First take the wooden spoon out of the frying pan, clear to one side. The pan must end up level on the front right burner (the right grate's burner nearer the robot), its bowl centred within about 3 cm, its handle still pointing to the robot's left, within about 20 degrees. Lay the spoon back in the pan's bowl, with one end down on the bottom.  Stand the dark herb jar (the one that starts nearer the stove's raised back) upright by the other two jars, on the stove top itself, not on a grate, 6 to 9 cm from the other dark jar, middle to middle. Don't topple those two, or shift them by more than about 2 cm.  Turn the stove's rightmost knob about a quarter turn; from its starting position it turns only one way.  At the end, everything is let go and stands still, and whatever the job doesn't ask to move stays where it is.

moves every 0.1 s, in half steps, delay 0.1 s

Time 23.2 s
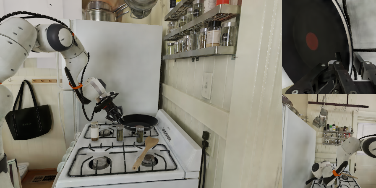C510 R471598511563578495422563507025e404478421

R500500498498500500477
R501500496498500500486
R499500496498500500494
R497502496498500500495
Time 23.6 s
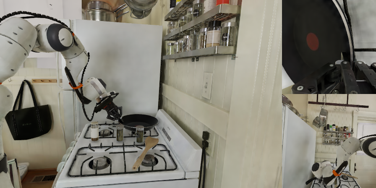C510 R472597511563578495422563507005e405478421

R497502496498500500495
R497502496
R497502496
R497502496
R497502496
R497484496
R497464496
R498432498
R498400498
R500358498
R508322497
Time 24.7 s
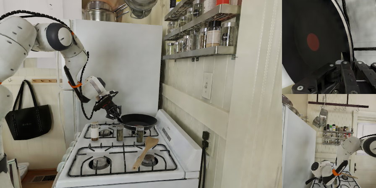C510 R470595511562579494422562506005e404476420

R513344496
R513382492
R511426489
R509454489
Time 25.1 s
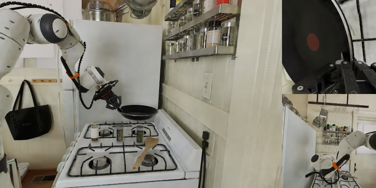C510 R470579512562578494422562506005e402470415

R511462491
R513458496
R512456498
R508462499
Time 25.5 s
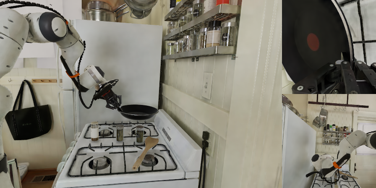C510 R471578511562578494422562506005e402469414

R502476498
R498492498
R498506498
R498510500
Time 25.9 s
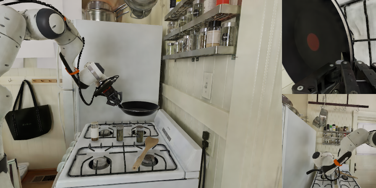C510 R471572511563578495423563507005e401467412

R500508502
R501504506
R501502508
R501502508
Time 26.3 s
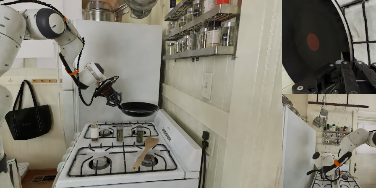C510 R471573510562578494422563506005e401467412

R491502491
R483504474502502500495
R469504445502504498495
R458502424502506498495
R460496424504506499495
R458490418504504497495
